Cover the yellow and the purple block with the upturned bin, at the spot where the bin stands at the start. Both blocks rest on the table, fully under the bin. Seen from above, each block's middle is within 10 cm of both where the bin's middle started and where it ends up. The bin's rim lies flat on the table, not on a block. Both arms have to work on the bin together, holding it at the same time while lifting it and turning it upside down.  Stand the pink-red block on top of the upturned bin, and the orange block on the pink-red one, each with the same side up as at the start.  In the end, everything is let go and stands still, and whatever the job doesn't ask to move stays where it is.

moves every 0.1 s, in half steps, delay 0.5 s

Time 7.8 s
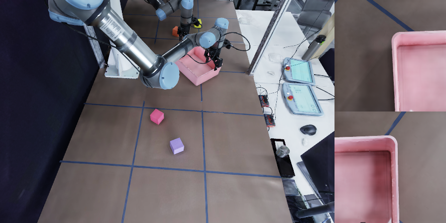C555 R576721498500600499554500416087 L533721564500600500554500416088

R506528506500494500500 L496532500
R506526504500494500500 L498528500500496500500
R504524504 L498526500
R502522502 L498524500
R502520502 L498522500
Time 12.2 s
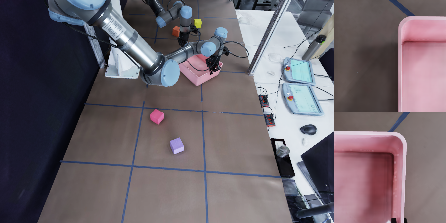C555 R579736500500600500559500419008 L533736564500600500558500419009

R458484497500508500493 L478482509500508500493
R454488496500510500493 L480488511500510500493
R452492496500512500493 L482492513500512500493
R452496496500512500493 L484496513500514500493
R452498496500514500493 L484498513500514500493
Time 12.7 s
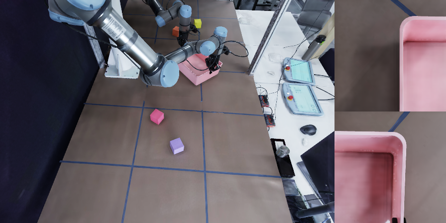C555 R577734500500600500558500419007 L531734564500600501558500419007

R450498496500514500493 L486498512500514500493
R450498496500514500493 L486498512500514500493
R450498494500514500493 L486498512500516500493
R450498496500514500493 L486500512500516500493
R450500496500514500493 L488500512500516500493
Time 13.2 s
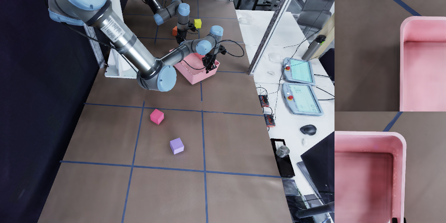C555 R571732499500600500554500416007 L528732566500600501554501416007

R450500496500514500493 L488500512500516500493
R450500496500516500493 L490500510500516500493
R450500496500516500493 L492500510498516500493
R450500496500516500493 L492500510498516498493
R450500496500516500493 L492500510498516498493
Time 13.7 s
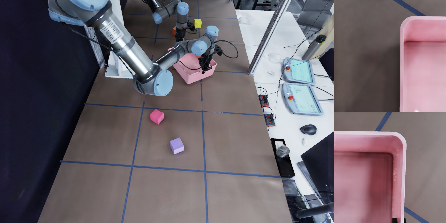C555 R563732498500600500547500412007 L526732568500600501547501412007

R452500496502516500493 L492500510500516498493
R452498496502516500493 L494500508500516500493
R452498496500516500493 L494500508500516500493
R450498498500516500493 L494500508500518500493
R450498498500516500493 L494500508500518500494
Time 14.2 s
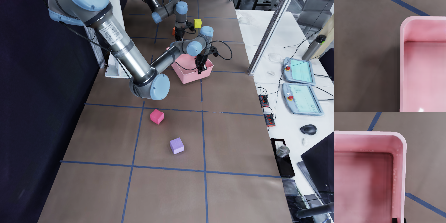C555 R556732497500600499540500408007 L525732570500600500540501408007

R450500498500516500493 L494500508500518500494
R450500498500516500493 L494500508500518500494
R450500500500516500493 L496500508500516500494
R450498500500516500493 L496500506500516500493
R450498500500516500493 L496500506500516500493
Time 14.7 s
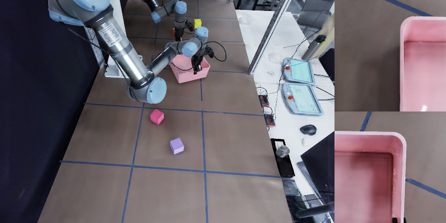C555 R549732496500600500532500405007 L524732571500600500532500405007

R450498500500516500493 L494500506500516500493
R450498502500516500493 L494500506500516500493
R448500502502516500493 L494500506500516500493
R450500502502516500493 L494500504500516500493
R450500502502516500493 L496500504500516500493
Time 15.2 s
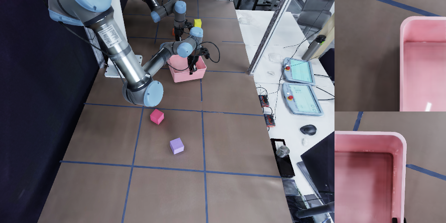C555 R541732495500600499523500403007 L523732573500600500523500403007

R452498502500514500493 L494500504500516500493
R450498504500514500493 L494500504500516500493
R450498504500514500493 L492500504500516500493
R450498504500514500493 L492500502500516500493
R450498504500514500493 L492500502500516500493
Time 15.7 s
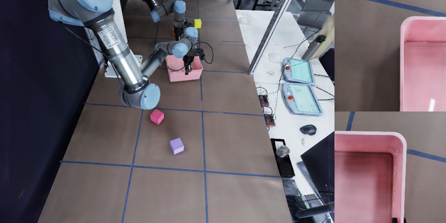C555 R534732495500600500515500401007 L522732574500600500515501401007

R450498506500514500493 L492500502498516500493
R450498506500514500493 L490500502498516500493
R452498506500514500493 L490500502498514500493
R462498503500512500493 L492500500500512500493
R464500503500510500493 L492502498500510500493
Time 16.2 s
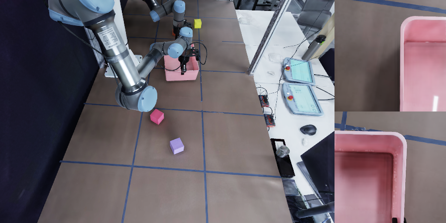C555 R527732495500600500507500400007 L521731574500600501507501400007

R466500503500510500493 L492502498500510498493
R468502505502508500493 L490502500500508500493
R468502505502508500493 L490502500500508500493
R470502505502506500493 L490502500500508500493
R472500505500506498493 L492502500500506500493
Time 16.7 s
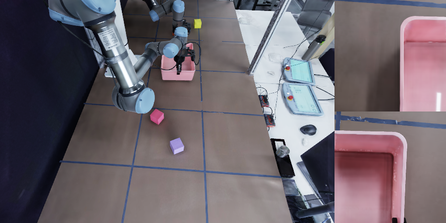C555 R520732495499600499500499400007 L520732575500600500500500400007

R474500505 L492502500500506500493
R478500505500506498493 L492502500
R480500505 L492502498500506500493
R484500505 L494502498
R486500502 L494504498
